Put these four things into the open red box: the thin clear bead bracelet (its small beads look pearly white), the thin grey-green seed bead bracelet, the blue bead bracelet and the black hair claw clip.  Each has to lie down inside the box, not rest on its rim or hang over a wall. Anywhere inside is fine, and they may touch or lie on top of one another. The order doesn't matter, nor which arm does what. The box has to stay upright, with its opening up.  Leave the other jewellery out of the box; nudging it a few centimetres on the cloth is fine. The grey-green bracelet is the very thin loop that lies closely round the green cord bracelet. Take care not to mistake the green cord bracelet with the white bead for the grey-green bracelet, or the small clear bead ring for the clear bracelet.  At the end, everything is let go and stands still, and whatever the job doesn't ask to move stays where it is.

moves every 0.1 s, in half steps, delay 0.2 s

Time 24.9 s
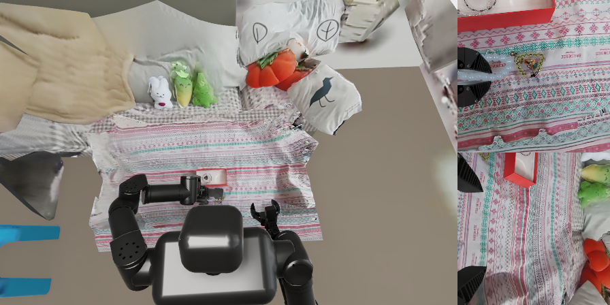C567 R542835323484555582598501519095e562755201 L469857328514599499491500400009e403743302

hold
hold
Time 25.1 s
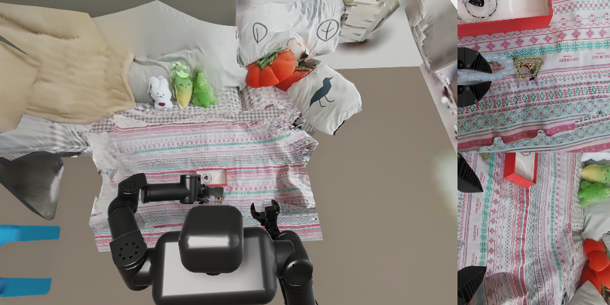C567 R542835323484555582598501519095e562755201 L469857328514599499491500400009e403743303

L511488524501496499492
L520476549501492496492
L538470591501488490492
L549472615501484487492
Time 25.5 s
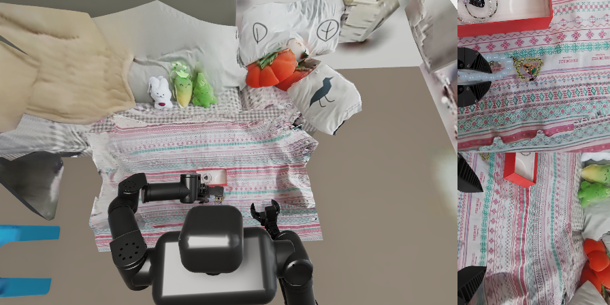C567 R542835323484555582598501519095e562755201 L471855331515599499493500400009e404742304

L550486624503482489492
L549500620503482489492
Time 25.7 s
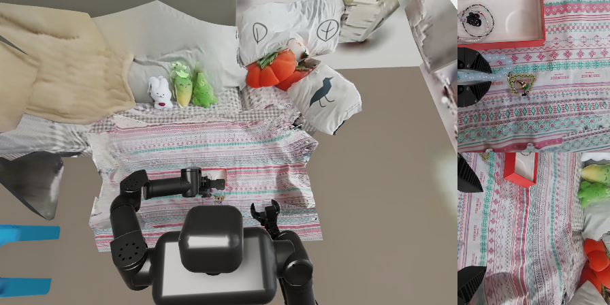C567 R542835323484555582598501519095e562755201 L476852342520598499498500400009e409742306

L532530583501486493492
L514558546501490496492
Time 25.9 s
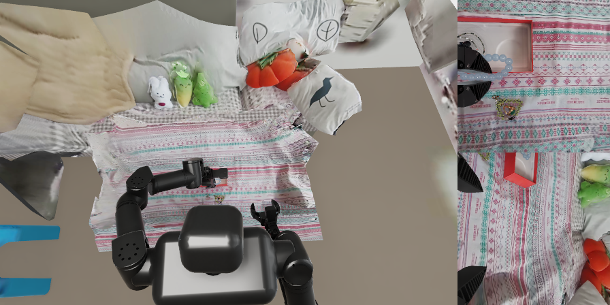C567 R542835323484555582598501519095e562755201 L481851354524597501504500400009e416742308

L502562513e550540479
L497550500
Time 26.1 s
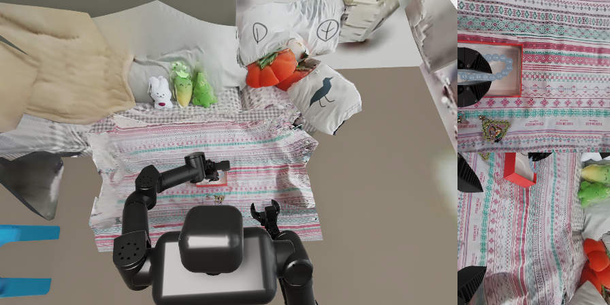C567 R542835323484555582598501519095e562755201 L483856360526597503507501400009e422745307

L500526497497498500514
L503508497499500499510
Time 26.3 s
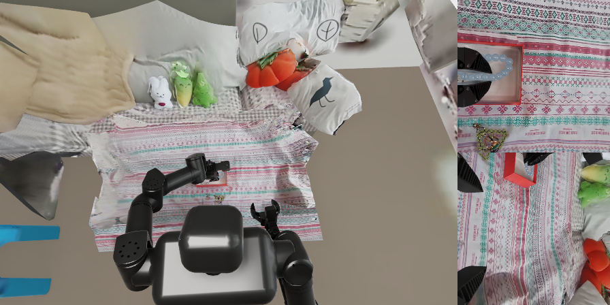C567 R542835323484555582598501519095e562755201 L483861360525597503508501400009e426748306

L501500501500500500507
hold
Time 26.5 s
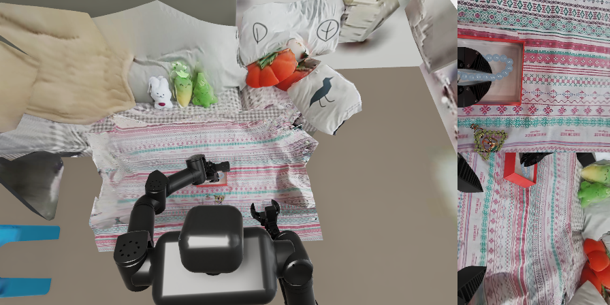C567 R542835323484555582598501519095e562755201 L483862360526597502508500400016e428749305

hold
hold
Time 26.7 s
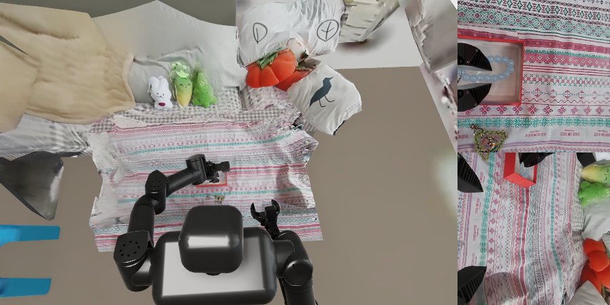C567 R542835323484555582598501519095e562755201 L483862360526597502508500400017e428749305

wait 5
L500478500501500496500
L500454500501500493500
L477426495502500486513
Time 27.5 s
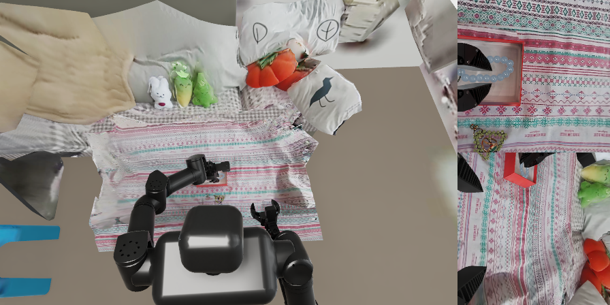C567 R542835323484555582598501519095e562755201 L483861359526597502508500400017e425748306

L461410486504502482513
L430430478502500483531
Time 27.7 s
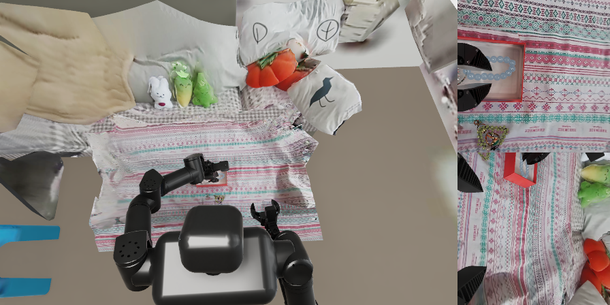C567 R542835323484555582598501519095e562755201 L482854359531595502508500400020e416746305

L426448471502502483525
L440468473501502487526
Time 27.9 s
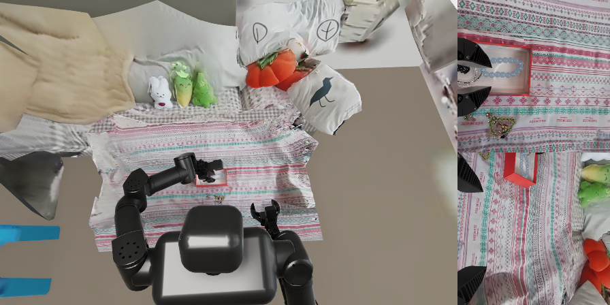C567 R542835323484555582598501519095e562755201 L474847357536593503509500400034e404742303

L458478480500500492515e447494466
L488486489500502494508e477502481
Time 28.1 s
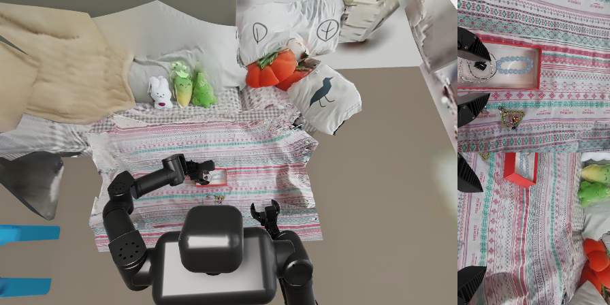C567 R542835323484555582598501519095e562755201 L466844354540592504509500400051e395740300

L498496493
L507500496
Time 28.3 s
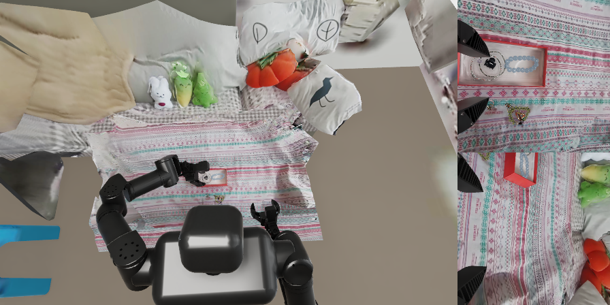C567 R542835323484555582598501519095e562755201 L464842353541591504508500400059e392740298

L506500497
L503500497
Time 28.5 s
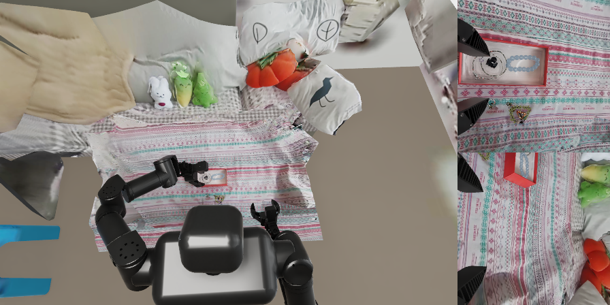C567 R542835323484555582598501519095e562755201 L464842353542591503508500400059e391740297

hold
hold
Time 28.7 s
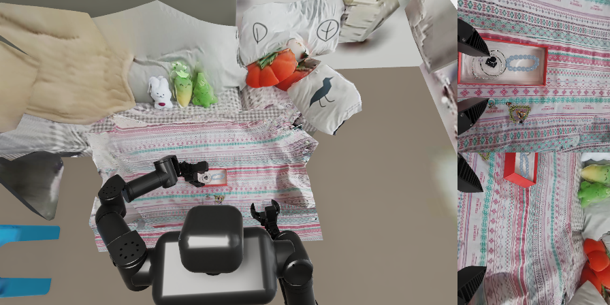C567 R542835323484555582598501519095e562755201 L465842353542591503508500400059e391740297

hold
hold
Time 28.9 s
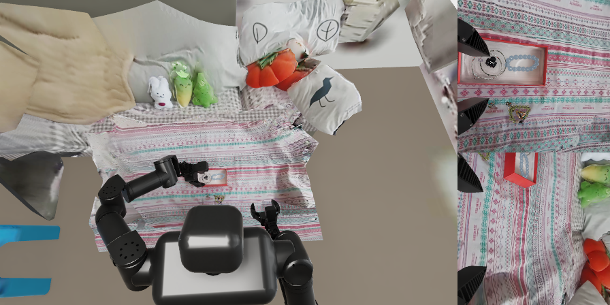C567 R542835323484555582598501519095e562755201 L465842353542591503508500400059e391740297

hold
hold
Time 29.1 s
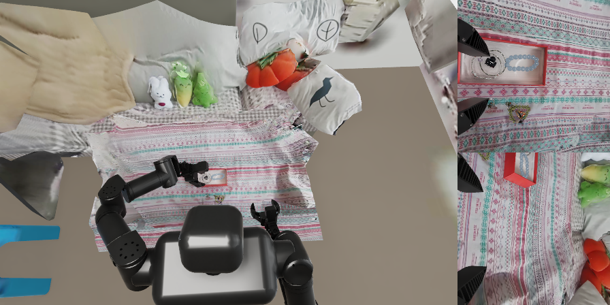C567 R542835323484555582598501519095e562755201 L465842353542591503508500400059e391740297

hold
hold
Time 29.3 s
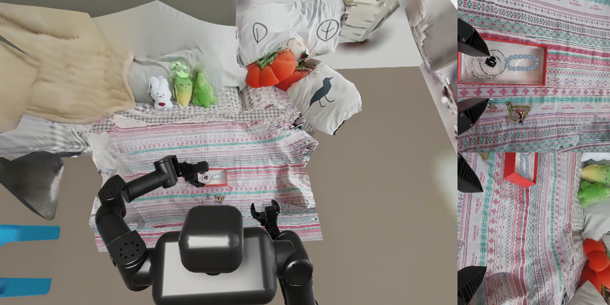C567 R542835323484555582598501519095e562755201 L465842353542591503508500400059e391740297

hold
hold
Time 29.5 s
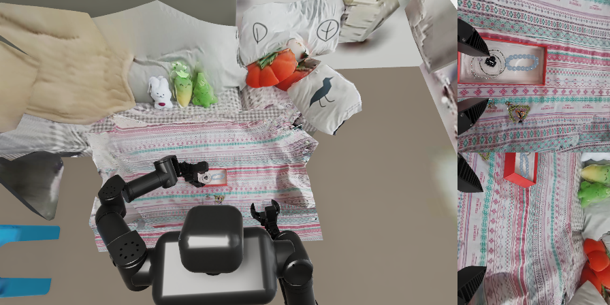C567 R542835323484555582598501519095e562755201 L465842353542591503508500400059e391740297

hold
hold
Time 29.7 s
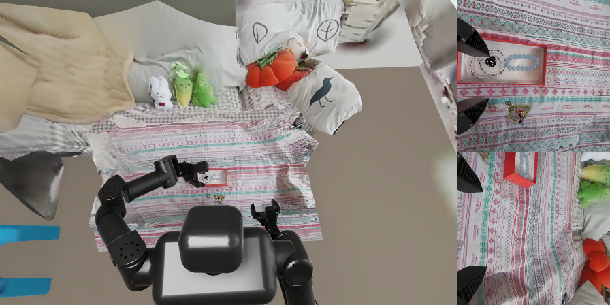C567 R542835323484555582598501519095e562755201 L465842353542591503508500400059e391740297

done
